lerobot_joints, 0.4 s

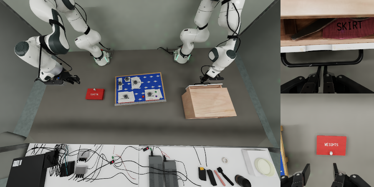R joints 27 -12 -23 -113 -5 103 6, 502 -508 396, 0 1 -100, 0 -100 -1, 50. L joints -9 -17 28 -158 9 149 9, 395 633 159, 11 -2 -99, 3 -100 3, 9. Camera 833 38 1054, -33 -4 -94, 0 100 -4
{"right_j1.pos": 27.0, "right_j2.pos": -11.8, "right_j3.pos": -23.3, "right_j4.pos": -113.5, "right_j5.pos": -4.6, "right_j6.pos": 102.8, "right_j7.pos": 6.1, "right_grip.pos": 56, "left_j1.pos": -9.5, "left_j2.pos": -16.6, "left_j3.pos": 28.3, "left_j4.pos": -158.2, "left_j5.pos": 8.6, "left_j6.pos": 148.7, "left_j7.pos": 8.9, "left_grip.pos": 10}

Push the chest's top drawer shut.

{"right_j1.pos": 27.0, "right_j2.pos": -11.8, "right_j3.pos": -23.3, "right_j4.pos": -113.5, "right_j5.pos": -4.7, "right_j6.pos": 102.8, "right_j7.pos": 6.1, "right_grip.pos": 56, "left_j1.pos": -13.9, "left_j2.pos": -6.8, "left_j3.pos": 29.8, "left_j4.pos": -150.9, "left_j5.pos": 0.9, "left_j6.pos": 151.9, "left_j7.pos": 13.7, "left_grip.pos": 9}
